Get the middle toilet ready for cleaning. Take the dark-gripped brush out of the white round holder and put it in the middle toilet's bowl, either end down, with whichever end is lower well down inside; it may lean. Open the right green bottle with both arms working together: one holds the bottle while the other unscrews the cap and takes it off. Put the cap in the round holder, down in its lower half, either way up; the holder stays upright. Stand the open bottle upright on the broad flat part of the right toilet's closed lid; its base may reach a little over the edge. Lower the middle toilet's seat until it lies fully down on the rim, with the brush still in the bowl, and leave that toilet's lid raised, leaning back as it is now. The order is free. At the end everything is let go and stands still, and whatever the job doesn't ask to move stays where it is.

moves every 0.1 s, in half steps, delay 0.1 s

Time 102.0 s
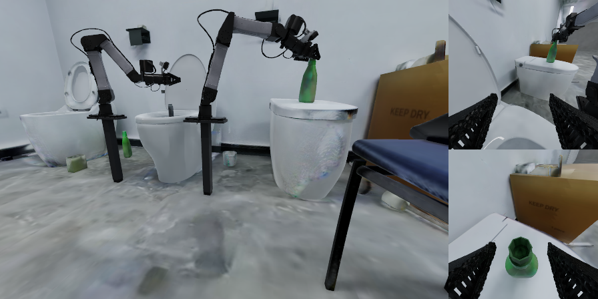C516 R618455511587539529529507404082 L432476549597503525525499403081

R436374476
R447362480
R446364484
R457416489
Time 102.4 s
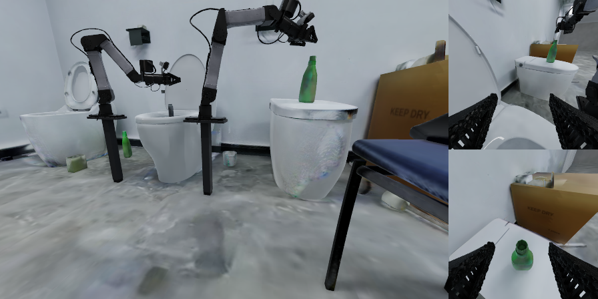C516 R610434507589536528528507404084 L432476549597503525525499403081

R475478495498496508500
R496540501496496518500
R502546500497496516500
R506532501498496510500
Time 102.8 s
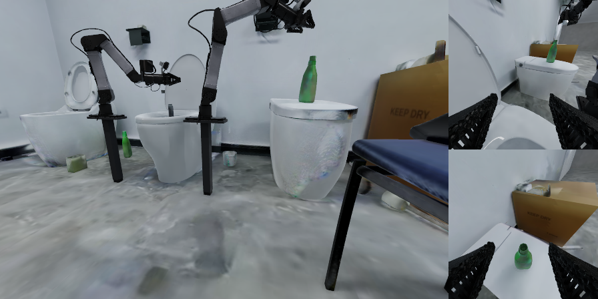C516 R606423506590533528528507404084 L432476549597503525525499403081

R508526502497496505500
R508522502497496505500
R508520502
R506516501
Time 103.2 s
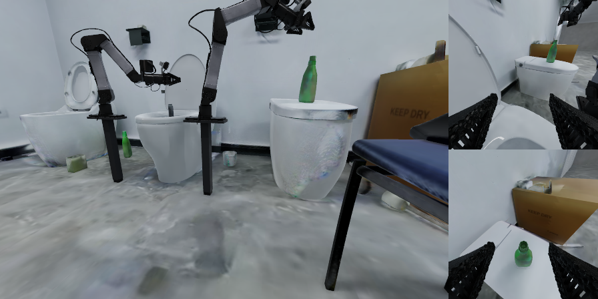C516 R606425506588537529528507404084 L432476549597503525525499403081

R502506500
hold
hold
hold
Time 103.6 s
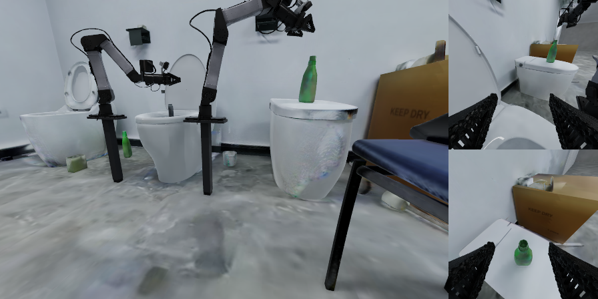C516 R606427506588538529529506405084 L432476549597503525525499403081

hold
R498496500
R498494500
R498494500
R498492500
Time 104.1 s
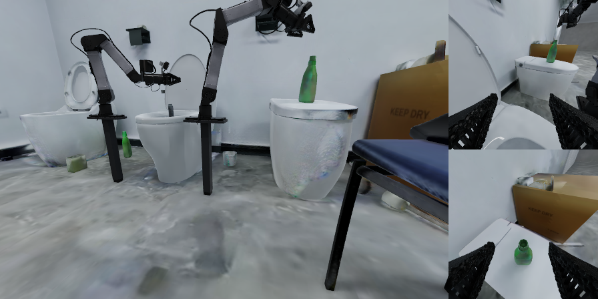C516 R606428506587539529529506405084 L432476549597503525525499403081

R498494500
R498494500
R500494500
R498494500
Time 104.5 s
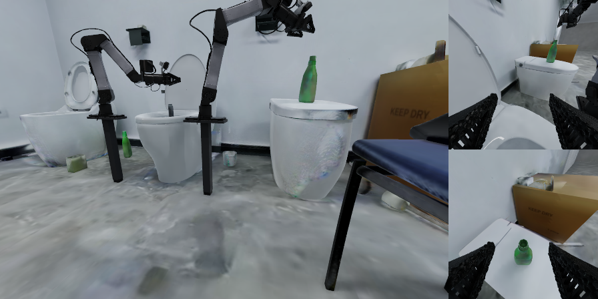C516 R606428506587539529529506405084 L432476549597503525525499403081

R500494500
R500494500
R498494500
R500494500
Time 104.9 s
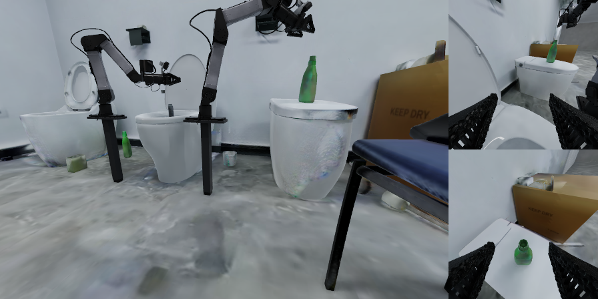C516 R606428506587539529529506405084 L432476549597503525525499403081

R500494500
R500494500
R500494500
done
